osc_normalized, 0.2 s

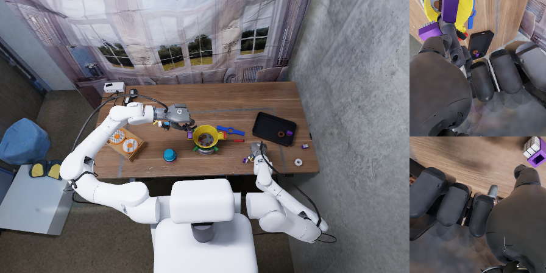R 390 -303 63, -1 -3 -100, -90 43 -1, 37, tips -52 -144 231, -50 -191 233, -17 -148 130, 6 -146 128, 25 -145 122. L 438 63 352, 29 -11 -95, 43 -87 23, 16, tips -75 152 217, -77 178 218, -37 148 124, -17 150 123, 3 155 118. Camera -130 -5 1335, 46 -2 -89, -5 -100 -1

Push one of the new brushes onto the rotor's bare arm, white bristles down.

[-0.047, 0.072, -0.023, 0.016, -0.002, -0.002, 0.16, 0.000, 0.000, 0.000, 0.000, 0.000, 0.000, 0.000, 0.000, 0.000, 0.000, 0.000, 0.000, 0.000, 0.000, 0.000, 0.000, 0.000, 0.000, 0.000, 0.000, 0.000, 1.00, 0.000, 0.000, 0.000, 0.000, 0.000, 0.000, 0.000, 0.000, 0.000, 0.000, 0.000, 0.000, 0.000, 0.000, 0.000]
